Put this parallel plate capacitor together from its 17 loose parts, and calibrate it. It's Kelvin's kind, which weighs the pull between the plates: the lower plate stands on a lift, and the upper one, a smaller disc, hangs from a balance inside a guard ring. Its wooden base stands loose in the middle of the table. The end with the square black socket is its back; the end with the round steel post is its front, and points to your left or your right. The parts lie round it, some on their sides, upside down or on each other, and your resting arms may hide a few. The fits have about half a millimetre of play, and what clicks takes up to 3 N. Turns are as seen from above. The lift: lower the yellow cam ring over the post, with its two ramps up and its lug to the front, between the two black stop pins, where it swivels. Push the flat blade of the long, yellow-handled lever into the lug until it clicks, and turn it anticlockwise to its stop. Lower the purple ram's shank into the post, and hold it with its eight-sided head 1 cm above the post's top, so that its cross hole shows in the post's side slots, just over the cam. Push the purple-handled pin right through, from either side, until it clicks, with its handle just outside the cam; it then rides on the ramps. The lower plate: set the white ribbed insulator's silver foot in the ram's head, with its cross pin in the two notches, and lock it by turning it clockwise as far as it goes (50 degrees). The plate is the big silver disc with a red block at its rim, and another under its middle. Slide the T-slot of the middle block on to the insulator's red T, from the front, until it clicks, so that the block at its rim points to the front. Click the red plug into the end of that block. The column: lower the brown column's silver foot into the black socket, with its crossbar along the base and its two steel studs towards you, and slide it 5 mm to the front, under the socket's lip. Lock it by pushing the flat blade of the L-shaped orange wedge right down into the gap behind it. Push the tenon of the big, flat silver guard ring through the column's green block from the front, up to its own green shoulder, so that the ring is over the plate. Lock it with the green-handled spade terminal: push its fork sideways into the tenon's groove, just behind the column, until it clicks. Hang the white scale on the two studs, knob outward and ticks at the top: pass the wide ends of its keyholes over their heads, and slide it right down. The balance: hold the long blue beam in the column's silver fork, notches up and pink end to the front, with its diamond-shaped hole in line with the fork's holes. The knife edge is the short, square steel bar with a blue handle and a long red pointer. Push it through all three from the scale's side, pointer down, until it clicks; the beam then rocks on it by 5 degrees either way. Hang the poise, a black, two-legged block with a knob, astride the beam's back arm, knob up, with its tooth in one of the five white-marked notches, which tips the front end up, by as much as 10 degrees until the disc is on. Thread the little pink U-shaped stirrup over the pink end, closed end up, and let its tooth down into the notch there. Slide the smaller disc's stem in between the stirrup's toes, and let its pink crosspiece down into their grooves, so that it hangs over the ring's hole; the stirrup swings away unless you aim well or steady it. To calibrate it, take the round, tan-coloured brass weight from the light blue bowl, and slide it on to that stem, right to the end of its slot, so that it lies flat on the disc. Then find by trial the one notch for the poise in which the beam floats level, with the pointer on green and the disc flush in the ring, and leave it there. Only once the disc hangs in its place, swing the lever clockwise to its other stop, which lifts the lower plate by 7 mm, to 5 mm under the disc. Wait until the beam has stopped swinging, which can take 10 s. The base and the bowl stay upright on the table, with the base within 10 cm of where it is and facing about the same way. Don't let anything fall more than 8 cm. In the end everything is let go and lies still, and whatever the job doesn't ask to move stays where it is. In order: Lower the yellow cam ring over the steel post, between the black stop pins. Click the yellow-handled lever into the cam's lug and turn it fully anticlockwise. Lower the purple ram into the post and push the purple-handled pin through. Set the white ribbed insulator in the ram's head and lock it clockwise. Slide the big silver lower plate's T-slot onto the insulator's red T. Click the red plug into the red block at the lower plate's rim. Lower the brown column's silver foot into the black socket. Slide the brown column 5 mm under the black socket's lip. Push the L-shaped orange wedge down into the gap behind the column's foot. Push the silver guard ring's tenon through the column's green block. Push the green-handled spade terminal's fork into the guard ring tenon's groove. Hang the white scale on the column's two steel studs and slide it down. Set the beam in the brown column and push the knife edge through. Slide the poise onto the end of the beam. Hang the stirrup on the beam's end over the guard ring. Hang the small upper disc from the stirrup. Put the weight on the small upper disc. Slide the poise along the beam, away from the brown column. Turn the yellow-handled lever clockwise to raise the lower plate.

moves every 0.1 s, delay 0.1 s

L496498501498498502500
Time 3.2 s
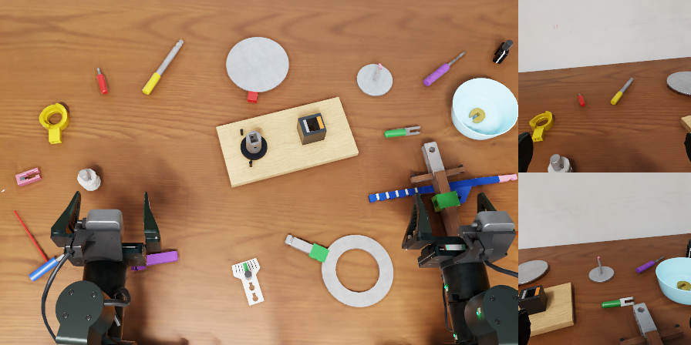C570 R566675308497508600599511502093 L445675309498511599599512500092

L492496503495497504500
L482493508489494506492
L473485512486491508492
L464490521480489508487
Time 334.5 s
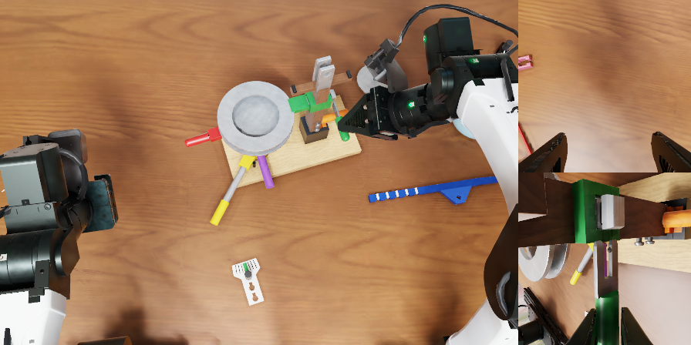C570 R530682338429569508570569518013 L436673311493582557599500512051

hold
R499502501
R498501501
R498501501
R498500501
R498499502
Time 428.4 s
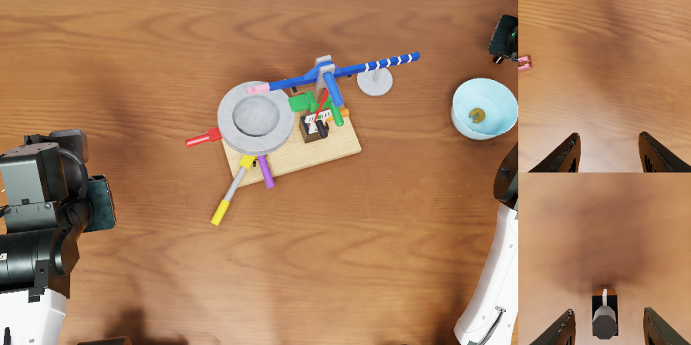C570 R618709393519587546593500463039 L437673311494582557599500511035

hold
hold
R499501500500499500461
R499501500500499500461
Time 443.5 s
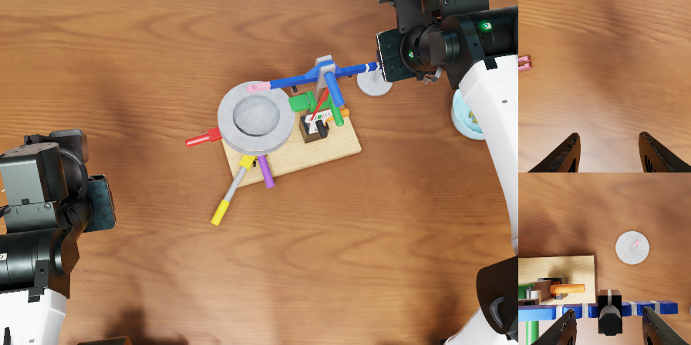C570 R546661358488586549597499526038 L436673311494582557599499512035

R501491495 L481503510495476487500
R501486494 L472505515493467483500
R504477489503501501500 L460513518491457479505
R507467484505502501500 L453519518490451477505
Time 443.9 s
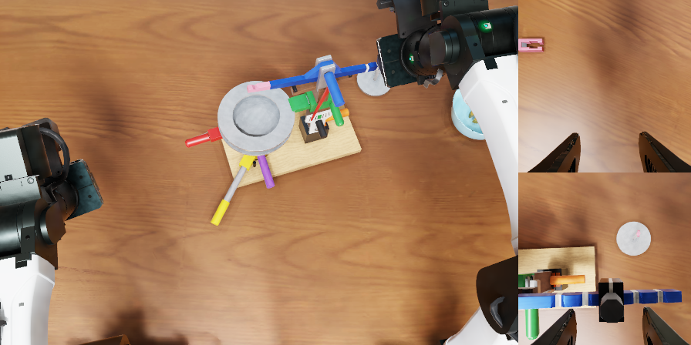C570 R547663355489589545597499526038 L427674315489588547590489543038

R516465471507505501500 L448525517489447475505
R524467461508508500500 L447528517490447475500
R534486450507511500500 L447531518491447474505
R539502445506513500500 L448533519492447473500
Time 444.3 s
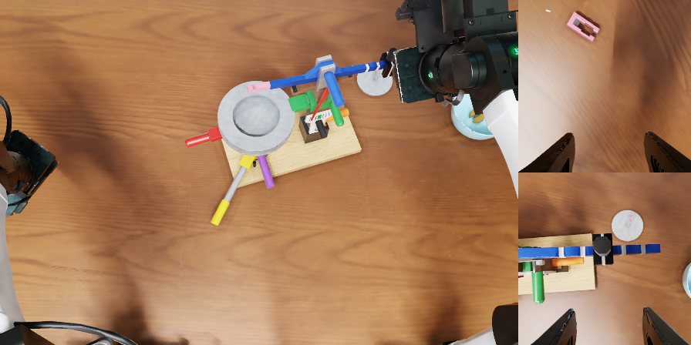C570 R554656340492586551598499518038 L405685321491597524541482589044

R543519441505515501500 L453536520492447471500
R544526441506516501500 L458539522492448470500
R539531446505516501500 L469539520492454471500
R534534452504515501500 L478539518492460473500
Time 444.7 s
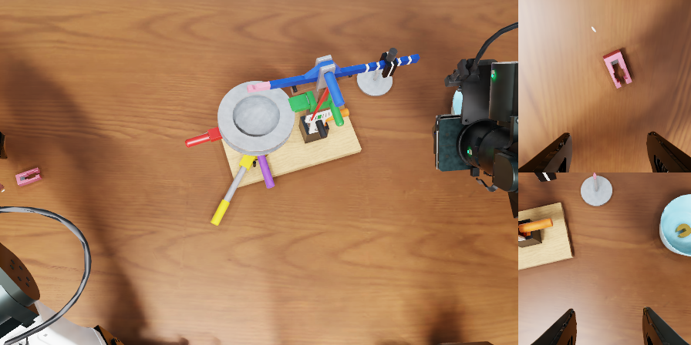C570 R568666320500583556600499500038 L389697327510599512487489599045

R524528467502511501500 L489532512493472479500
R518521477502509501500 L495525509495482485500
R510509491502505501500 L501514505497490491500
R505502497 L502508504499495495500
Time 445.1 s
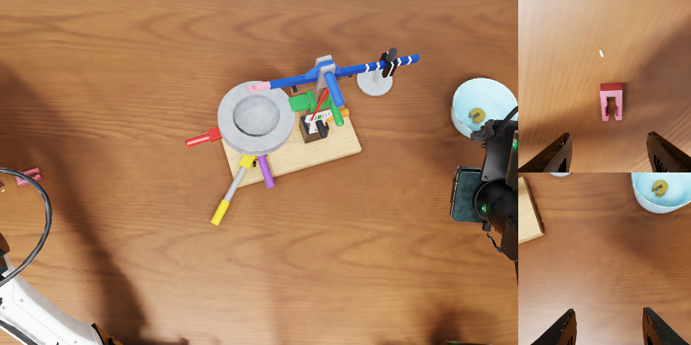C570 R574674312505583556600500491038 L386704330521597510467498595045

R501497502 L503505502499497496500
R500497502 L503506501499498496500
R501497502 L503507501499499497500
R500497502 L503508500499499497500
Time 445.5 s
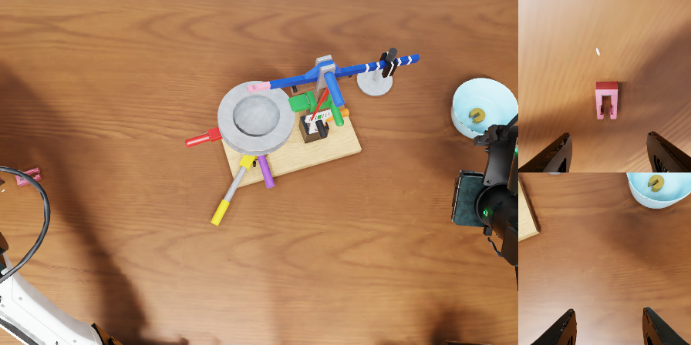C570 R574674312505583556600500490038 L386704330521597510466498594045

R500498501 L502507500499499497500
R500498501 L502504500
hold
hold
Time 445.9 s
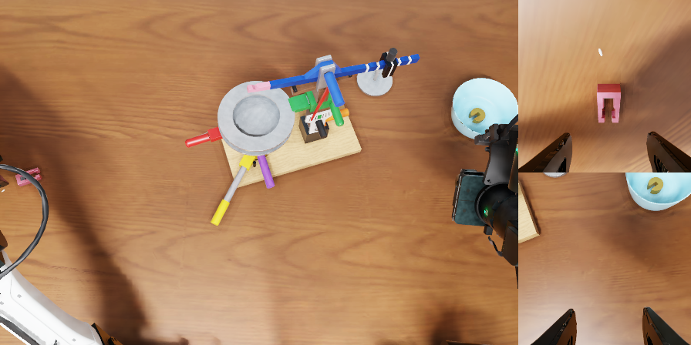C570 R574673312505582556600500490038 L386706330524597509465499594045

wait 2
L502506501
L505512502
L508519502
L512526500
